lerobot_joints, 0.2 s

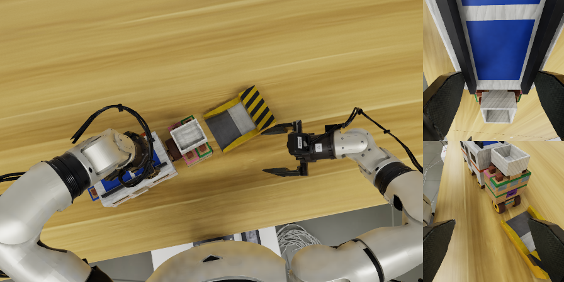R joints -36 -83 80 5 62 -34 51, 226 -147 171, 16 87 -47, 98 -17 1, 73. L joints -104 53 -116 -11 95 -45 20, 262 97 165, 7 -20 -98, 95 31 0, 64. Camera 126 -11 894, 19 -4 -98, -18 -98 0
{"right_j1.pos": -36.1, "right_j2.pos": -83.0, "right_j3.pos": 80.4, "right_j4.pos": 5.0, "right_j5.pos": 62.3, "right_j6.pos": -33.7, "right_j7.pos": 51.4, "right_grip.pos": 91, "left_j1.pos": -104.2, "left_j2.pos": 53.0, "left_j3.pos": -116.3, "left_j4.pos": -11.4, "left_j5.pos": 94.9, "left_j6.pos": -44.9, "left_j7.pos": 20.5, "left_grip.pos": 80}

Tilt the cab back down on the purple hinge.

{"right_j1.pos": -36.0, "right_j2.pos": -83.0, "right_j3.pos": 80.4, "right_j4.pos": 5.0, "right_j5.pos": 62.3, "right_j6.pos": -33.7, "right_j7.pos": 51.4, "right_grip.pos": 92, "left_j1.pos": -104.4, "left_j2.pos": 53.1, "left_j3.pos": -116.5, "left_j4.pos": -11.3, "left_j5.pos": 94.6, "left_j6.pos": -45.5, "left_j7.pos": 20.0, "left_grip.pos": 29}
